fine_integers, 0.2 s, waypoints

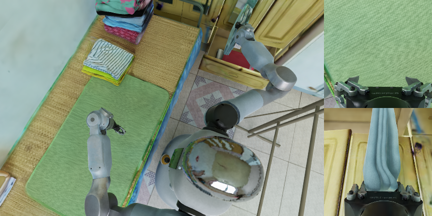R -16 -1011 212, 3 -85 -52, 100 2 2, 49. L 473 -75 118, -6 -16 -99, 94 -35 0, 103. Camera 144 50 1233, 11 -28 -95, -93 -37 0
-1574,-101115,21243,15850,16041,-8644,4920,47333,-7477,11834,24937,17334,-2184,10340

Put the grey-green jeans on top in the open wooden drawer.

-1805,-101282,17586,15869,15885,-8673,864,47319,-7481,11826,24934,17337,-2186,10340
